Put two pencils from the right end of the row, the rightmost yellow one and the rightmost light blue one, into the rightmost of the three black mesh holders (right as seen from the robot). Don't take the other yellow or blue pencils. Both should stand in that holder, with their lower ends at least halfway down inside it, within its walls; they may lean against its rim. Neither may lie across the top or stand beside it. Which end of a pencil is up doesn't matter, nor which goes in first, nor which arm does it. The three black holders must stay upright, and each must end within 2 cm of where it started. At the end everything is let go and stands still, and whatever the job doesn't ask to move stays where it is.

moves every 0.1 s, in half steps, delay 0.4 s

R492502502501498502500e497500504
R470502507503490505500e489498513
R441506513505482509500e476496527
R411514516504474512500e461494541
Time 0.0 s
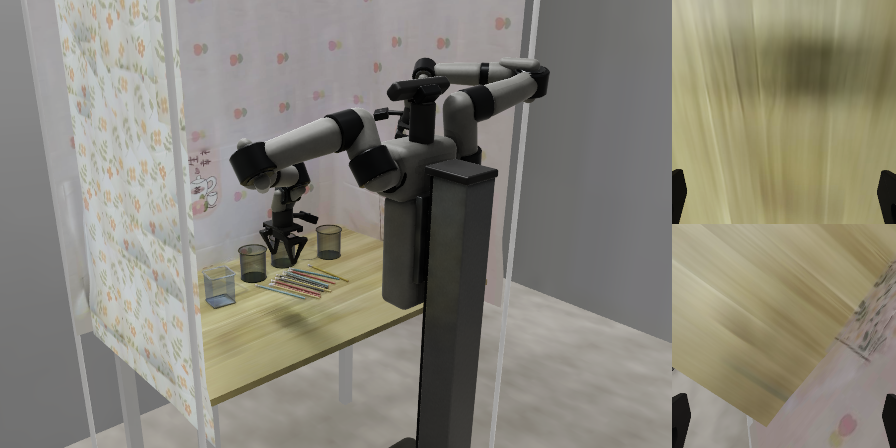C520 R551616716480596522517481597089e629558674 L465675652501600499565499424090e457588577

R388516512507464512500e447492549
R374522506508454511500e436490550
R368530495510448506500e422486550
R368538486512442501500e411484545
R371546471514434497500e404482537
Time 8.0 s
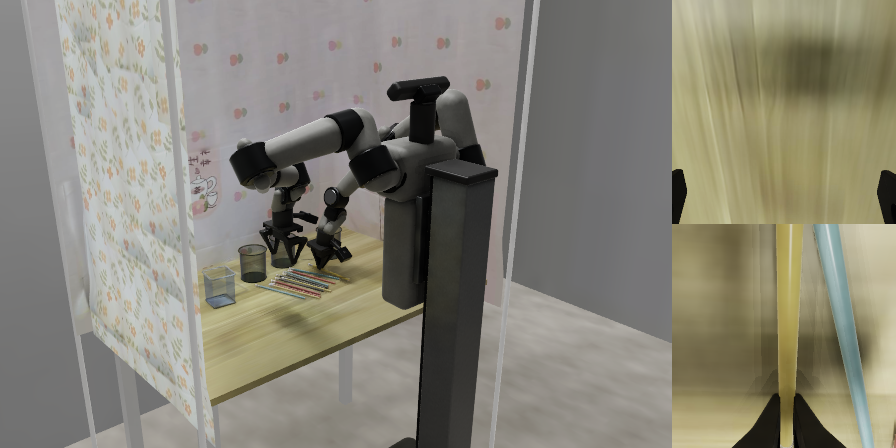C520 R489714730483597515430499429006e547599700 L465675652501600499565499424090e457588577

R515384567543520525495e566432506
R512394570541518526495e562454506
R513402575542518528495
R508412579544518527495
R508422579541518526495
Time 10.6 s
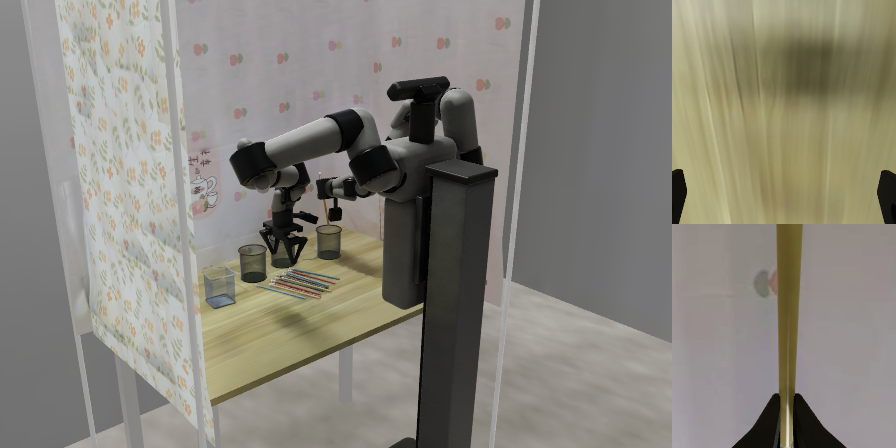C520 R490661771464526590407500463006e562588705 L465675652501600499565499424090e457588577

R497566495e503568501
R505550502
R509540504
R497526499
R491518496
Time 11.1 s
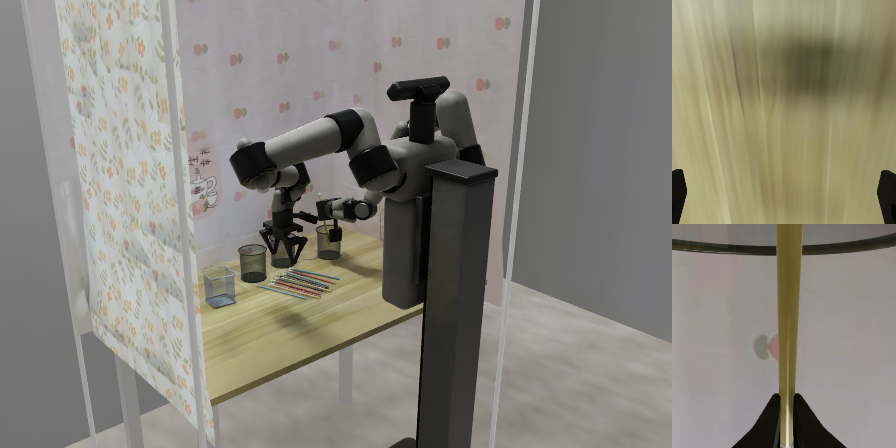C520 R489679770464526590407501463006e559601706 L465675652501600499565499424090e457588577

R494508497499498503517
R497502499501498502517
R496496502502498504513
R496496502
R496498502
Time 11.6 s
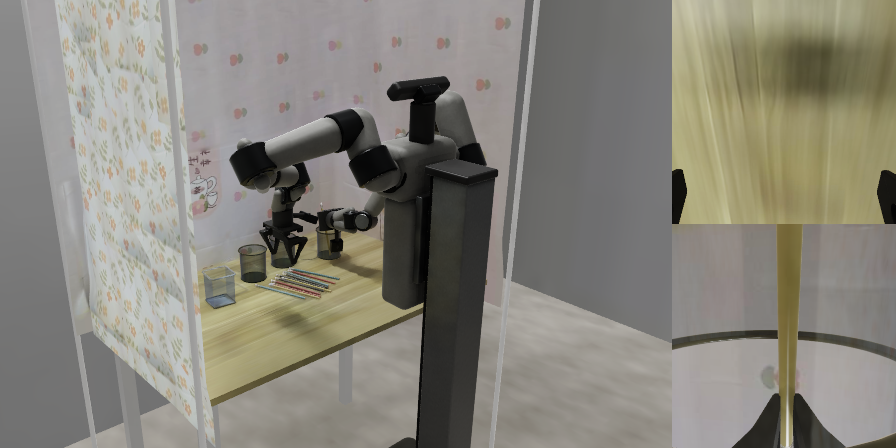C520 R491688770466526590407501464008e558609705 L465675652501600499565499424090e457588577

R496496502
R498496501
hold
hold
hold
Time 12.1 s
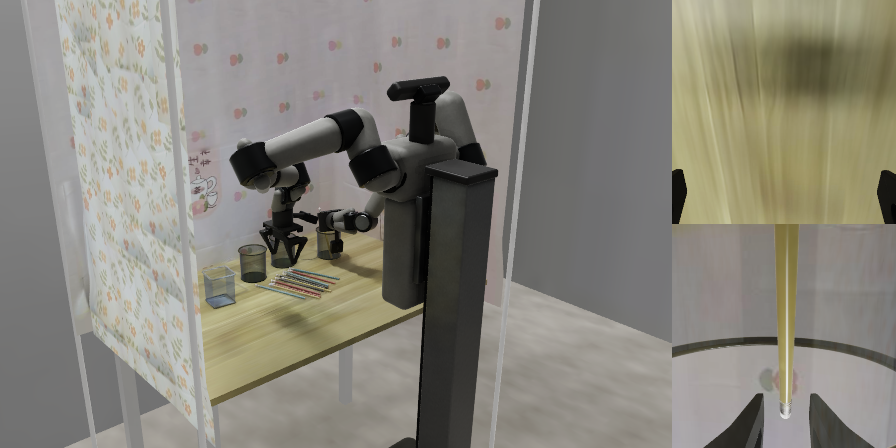C520 R491688770465526590407501464021e558609705 L465675652501600499565499424090e457588577

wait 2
R506494477490492490500
R510488451478482480500
R509484441474476473500
R512486446473478471500
R501500438472478469500
R493508431472476472500e519454501
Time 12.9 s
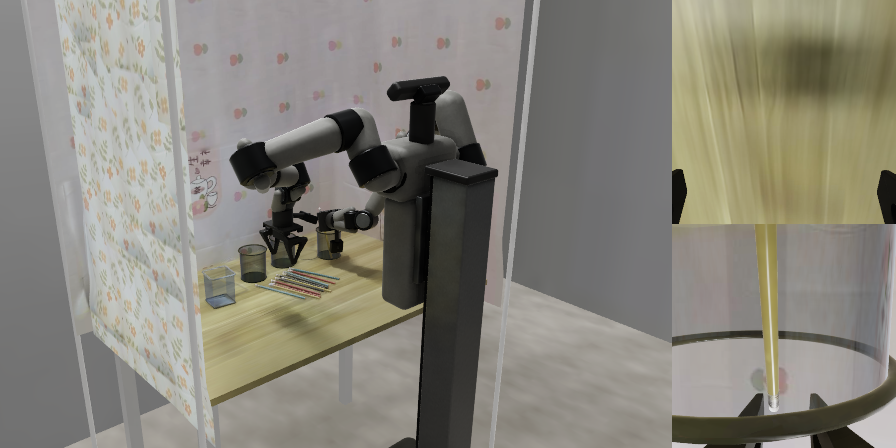C520 R489688763460535584410502456021e560604706 L465675652501600499565499424090e457588577

R486518431472476472500e509472500
R483526434472476472500
R477534435472476472500
R469538433472476472500
R467544438472476472500
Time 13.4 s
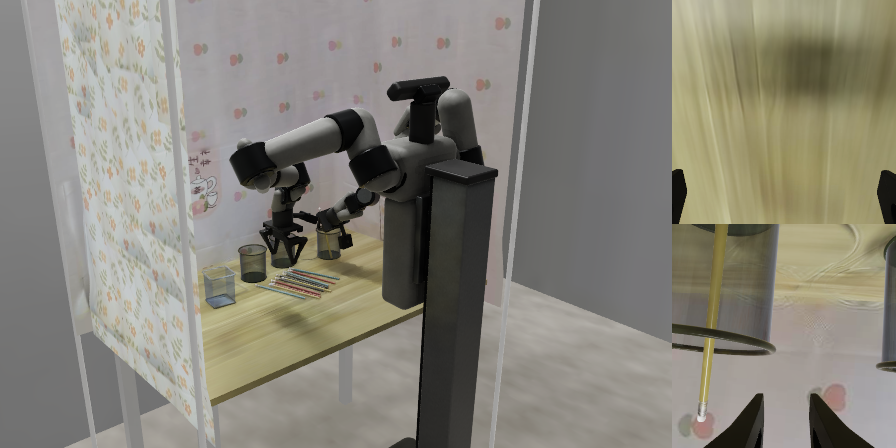C520 R488689745456565562424509436021e564589707 L465675652501600499565499424090e457588577

R468550444470474473500
R476562451469474471496
R481566456469476471500
R483558468478482480500
R487552475486488487500
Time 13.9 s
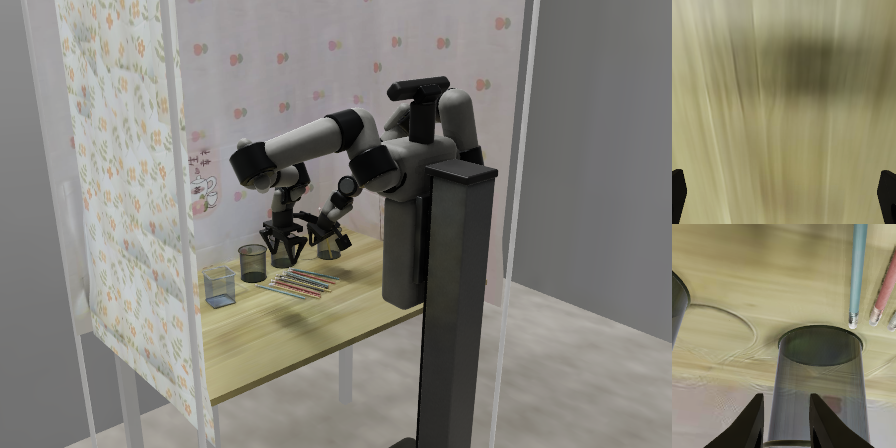C520 R481699731464587533442507419021e556591704 L465675652501600499565499424090e457588577

R498532483492494493500
R500512487
R503500496
hold
hold
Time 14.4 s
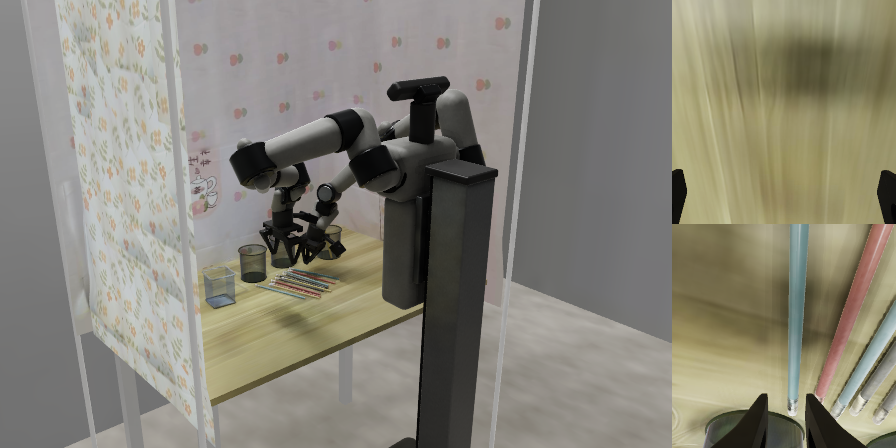C520 R477712726474596514454501411017e544602699 L465675652501600499565499424090e457588577

R500504500
R500510500
R497514499
R498516496
R497516495
R497514495
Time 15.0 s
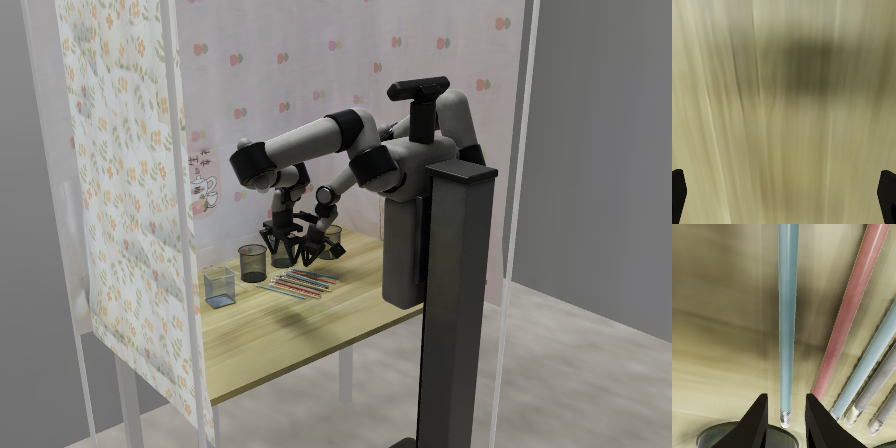C520 R477713726474596513454500411017e543603699 L465675652501600499565499424090e457588577

R500516496
R501516497
R500514496
R500512496
R497510495
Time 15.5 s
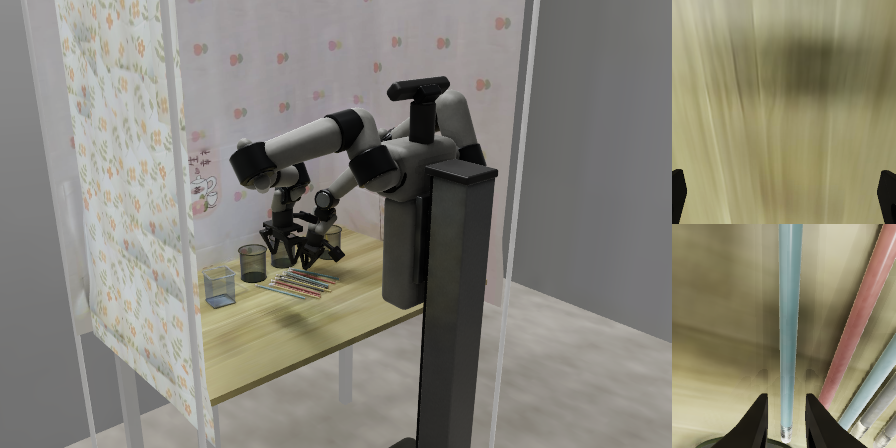C520 R477716726474596513455500411017e542606697 L465675652501600499565499424090e457588577

R498510496
R500508496
R500508496
R501510497
R501512497
